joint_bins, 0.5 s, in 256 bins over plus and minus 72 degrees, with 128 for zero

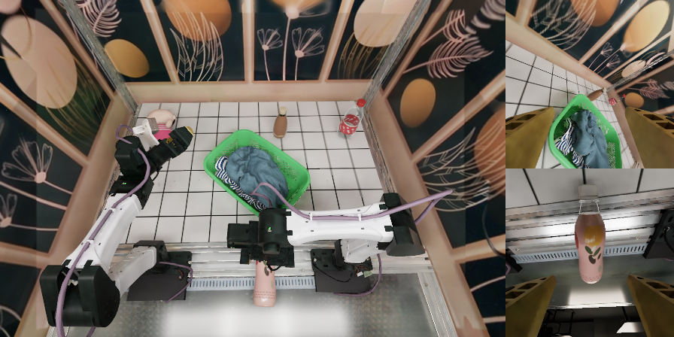R joints 89 88 70 -73 -10 91, -14 -45 137, -17 0 -99, -8 -100 1, 92. L joints -1 59 36 10 28 -42, 345 215 272, 85 -49 -19, -22 -65 72, 92. Camera -111 -2 849, 50 -1 -87, -2 -100 0

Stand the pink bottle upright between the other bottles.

134 134 106 157 128 133 255 128 128 128 128 128 128 255
